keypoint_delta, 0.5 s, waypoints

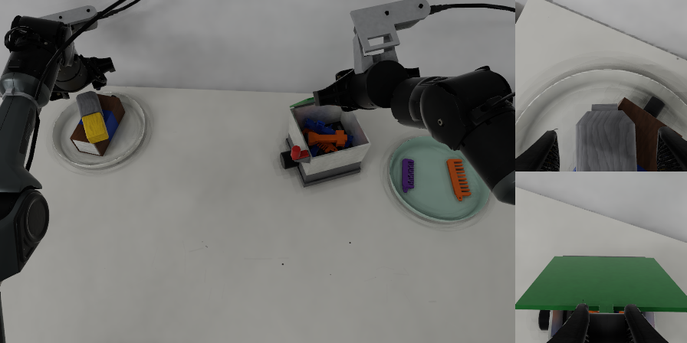R 134 465 415, -18 76 62, 96 0 29, 22. L -331 580 522, -18 89 42, 92 1 39, 55. Camera 688, 0 86 51, 100 0 0

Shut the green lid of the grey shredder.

R508541476530523475488523462 L500500500504500502496500498
